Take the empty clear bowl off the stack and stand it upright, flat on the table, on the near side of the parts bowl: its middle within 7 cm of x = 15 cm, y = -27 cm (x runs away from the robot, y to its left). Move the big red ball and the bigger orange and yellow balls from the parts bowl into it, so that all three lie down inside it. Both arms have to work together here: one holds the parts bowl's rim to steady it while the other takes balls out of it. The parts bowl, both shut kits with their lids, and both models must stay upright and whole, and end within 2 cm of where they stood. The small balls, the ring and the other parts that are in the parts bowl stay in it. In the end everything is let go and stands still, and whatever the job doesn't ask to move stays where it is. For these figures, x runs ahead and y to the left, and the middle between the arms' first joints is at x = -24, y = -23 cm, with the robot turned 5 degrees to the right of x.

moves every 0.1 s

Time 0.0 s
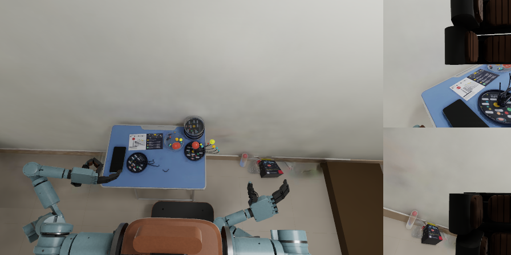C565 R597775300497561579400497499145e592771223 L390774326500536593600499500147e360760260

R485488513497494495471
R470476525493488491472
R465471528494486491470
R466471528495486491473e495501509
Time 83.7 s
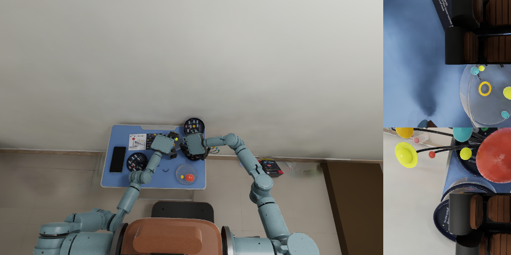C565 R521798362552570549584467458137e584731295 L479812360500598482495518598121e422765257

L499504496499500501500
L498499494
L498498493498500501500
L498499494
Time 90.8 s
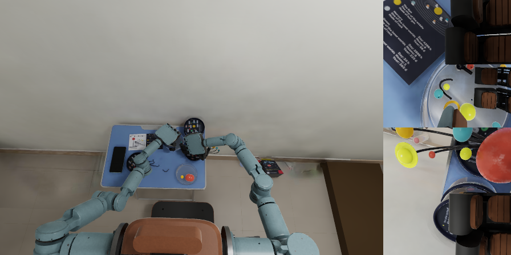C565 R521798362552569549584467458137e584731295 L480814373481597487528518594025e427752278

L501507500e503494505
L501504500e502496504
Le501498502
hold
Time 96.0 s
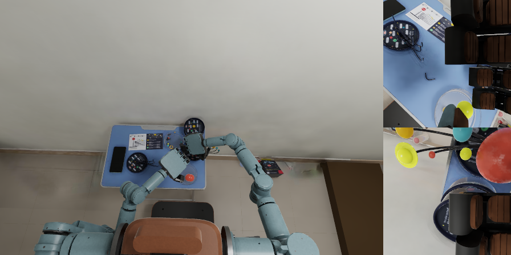C565 R521798362552569549584467458137e584731295 L491773324467594506537507593017e429765236

L509515502e492504504
L514528504500499499500e485506509
L515540505e480508513
L513549505e477507517
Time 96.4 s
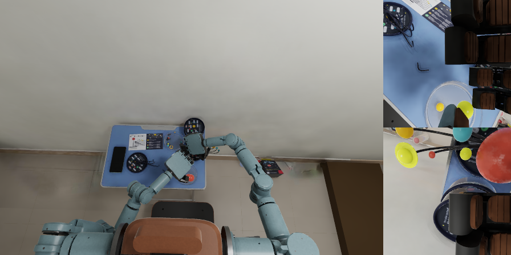C565 R521798362552569549584467458137e584731295 L498787326469595505536507593017e423767240

L508553504e476506518
L501550504500501502500e478504517
L496541503501502503500e483503514
L496525502e489501508
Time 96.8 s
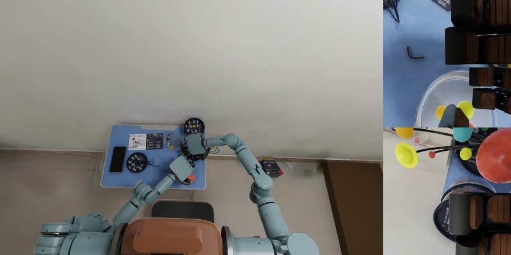C565 R521798362552569549584467458137e584731295 L499806327467594506537508593017e415769246

L498509500e496500503
hold
hold
hold
hold
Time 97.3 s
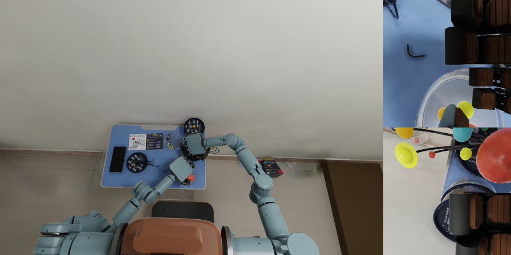C565 R521798362552569549584467458137e584731295 L498808327466594506537508593017e414769247

L500500500500500500513
L500500500500500500513
L500500500500500500505
hold
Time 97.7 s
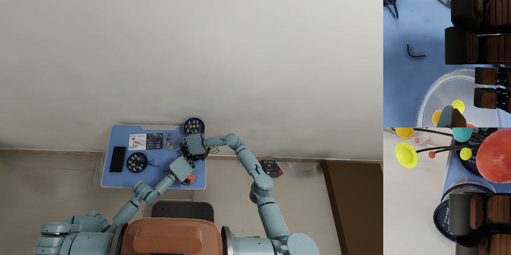C565 R521798362552569549584467458137e584731295 L498808327466594506537508593026e414769247

hold
hold
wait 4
L498484498
L496467496
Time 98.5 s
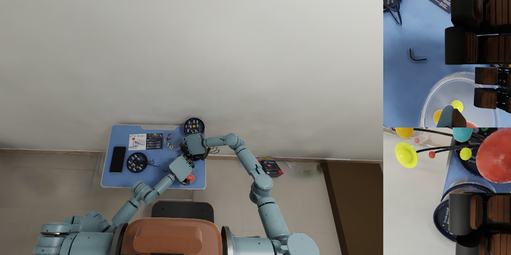C565 R521798362552569549584467458137e584731295 L497803326466594506537507592026e413770246

L491462495500500499509
L487463493500500500509
L479465489500500500525e498502487
L473466486500500499523e493504486
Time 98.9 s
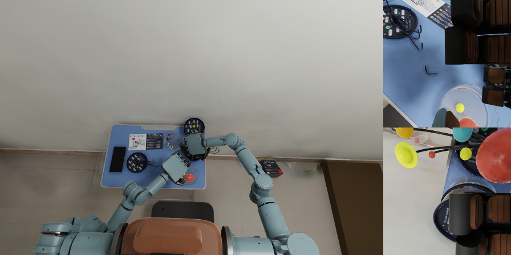C565 R521798362552569549584467458137e584731295 L490786322466594506538507592050e412770243

L471469485500499499531
L470469486500499500523
L470467487500500500530
L470468487500500500523
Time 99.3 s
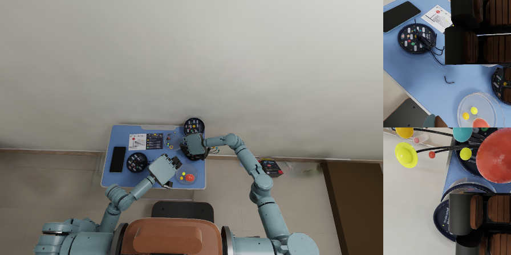C565 R521798362552569549584467458137e584731295 L477773316466594505537508592093e408772241

L483483493501500500509
L496496499
hold
hold
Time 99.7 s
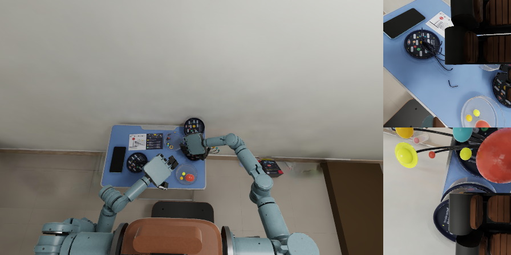C565 R521798362552569549584467458137e584731295 L474770315466594506537507593097e406772242

hold
R500487500
R500474499
R505467493
R510464487
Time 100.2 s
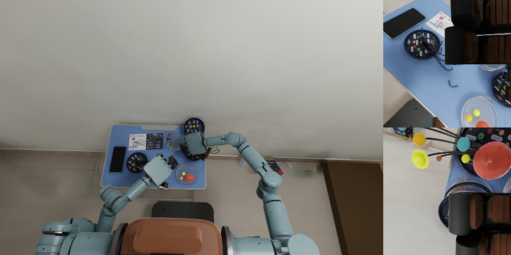C565 R522788358553570548584466458137e593726297 L474770315466594506537507593097e406772242

R513462481
R516462477
R510478487
R502494499
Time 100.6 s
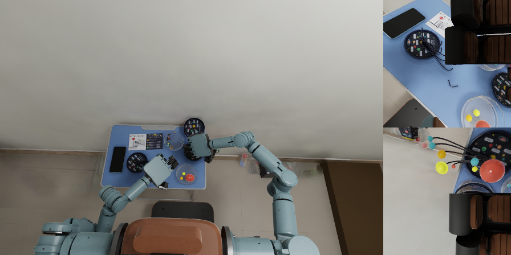C565 R526776352552570549584466458137e605722297 L474770315466594506537507593097e406772242

hold
hold
hold
hold
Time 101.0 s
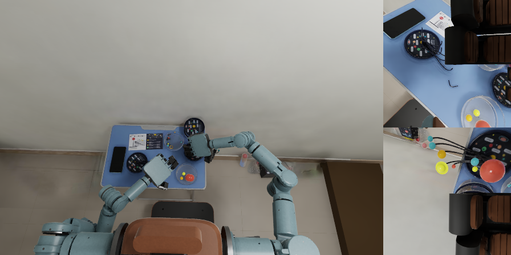C565 R526776352552570549584466458137e605722297 L474770315466594506537507593097e406772242

hold
hold
hold
hold
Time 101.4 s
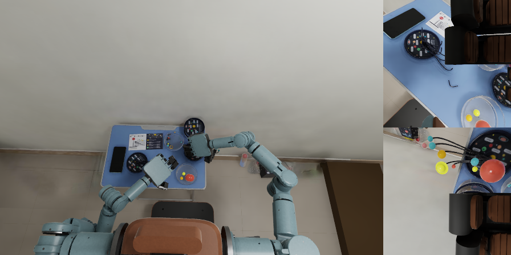C565 R526776352552570549584466458137e605722297 L474770315466594506537507593097e406772242

hold
hold
hold
hold
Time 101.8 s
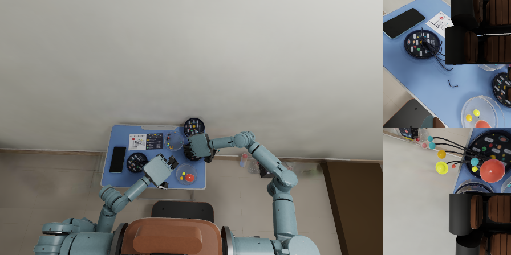C565 R526776352552570549584466458137e605722297 L474770315466594506537507593097e406772242

done
